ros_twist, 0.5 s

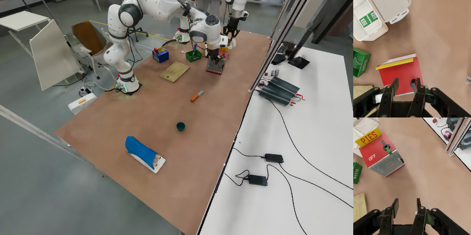R 634 -178 283, 9 43 -90, 89 -43 -12, 43. L 623 171 297, -2 -1 -100, 99 -11 -1, 43. Camera 882 -1151 891, -31 49 -81, 86 51 -2

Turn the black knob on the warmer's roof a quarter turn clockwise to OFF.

right_twist: {linear: {x: 0.019, y: 0.075, z: -0.039}, angular: {x: 0.07, y: -0.06, z: 0.24}}
right_gripper: {position: 0.038}
left_twist: {linear: {x: 0.011, y: -0.081, z: -0.036}, angular: {x: 0.02, y: -0.02, z: 0.28}}
left_gripper: {position: 0.038}
